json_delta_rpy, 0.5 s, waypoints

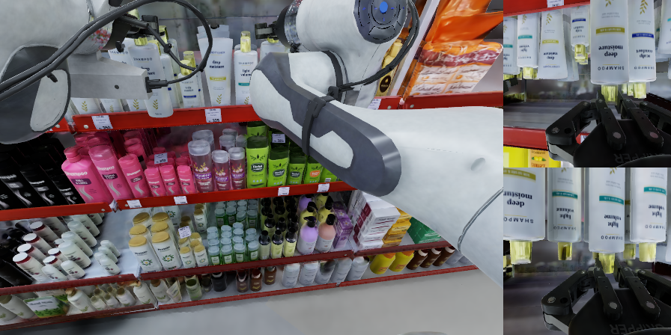R 576 -171 820, 94 14 -30, -15 99 -1, 21. L 496 96 851, 92 -18 -34, 19 98 0, 21. Camera -47 -44 982, 74 -9 -67, -12 -99 0

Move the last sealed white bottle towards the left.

{"right": {"position": {"x": -10.4, "y": 4.7, "z": -17.9}, "rotation": {"roll": -0.2, "pitch": 0.0, "yaw": 0.2}, "grip": 0.00}, "left": {"position": {"x": 0.1, "y": 0.1, "z": -0.1}, "grip": 0.00}}
